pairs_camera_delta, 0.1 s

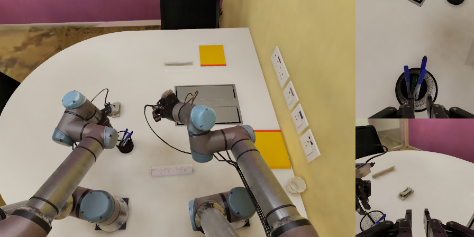R -88 -47 912, -57 -15 81, 69 -62 37, 20. L -306 78 1039, 25 48 84, 50 68 -54, 21. Camera 1080, -2 -53 -85

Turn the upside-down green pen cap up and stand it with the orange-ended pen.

R: grip=+1 | L: position x=-25 y=-3 z=+5 rotation rx=+0.8 ry=-1.2 rz=+23.5 grip=-1
